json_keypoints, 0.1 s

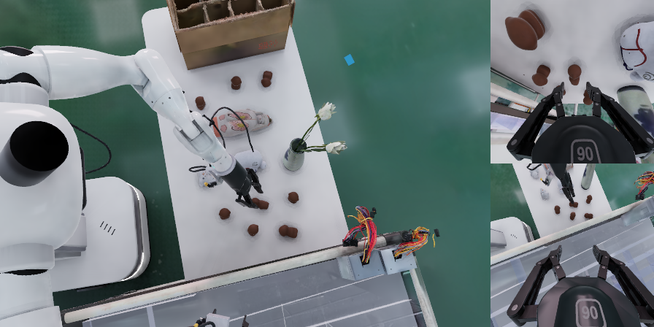R 343 -351 340, 26 45 -85, 94 -32 12, 74. L 475 -31 62, 38 -36 -85, 44 88 -18, 53. Camera 404 -215 1333, 4 24 -97, 99 -15 0
{"right": {"points": [311.0, -405.2, 442.4, 298.5, -336.5, 334.1, 386.6, -366.3, 345.6]}, "left": {"points": [429.9, 12.6, 163.8, 491.6, 1.4, 55.2, 459.2, -62.8, 68.0]}}

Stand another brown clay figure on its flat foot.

{"right": {"points": [310.9, -405.1, 442.4, 298.3, -336.5, 334.1, 386.5, -366.3, 345.6]}, "left": {"points": [431.3, 10.4, 157.9, 493.2, 0.4, 49.1, 460.8, -65.1, 62.0]}}
